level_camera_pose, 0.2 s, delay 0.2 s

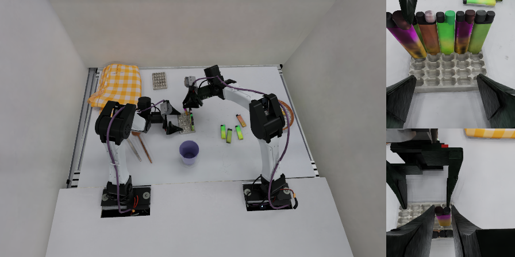R -29 804 557, -93 36 -13, -14 0 99, 22. L -55 890 513, 98 17 14, 14 0 -99, 90. Camera 917, 1 88 47, 100 -2 0
R493701389407536487486500599022 L486722378598517514514500401090

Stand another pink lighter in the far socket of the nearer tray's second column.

R494703390408535486485500599008 L486725378597520514515498401090
